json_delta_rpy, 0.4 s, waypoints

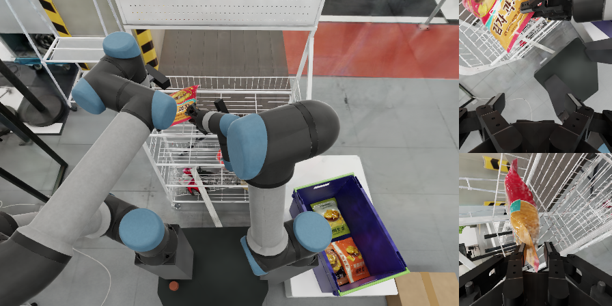R 452 148 152, 57 58 -59, -43 -41 -81, 27. L 321 251 303, -2 0 -100, -66 -75 1, 85. Camera -198 6 1024, 49 -1 -87, 1 -100 2

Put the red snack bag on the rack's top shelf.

{"right": {"position": {"x": -1.2, "y": -1.3, "z": -27.9}, "rotation": {"roll": 4.9, "pitch": -4.9, "yaw": -0.1}, "grip": 0.31}, "left": {"position": {"x": 0.0, "y": 0.0, "z": -0.1}}}
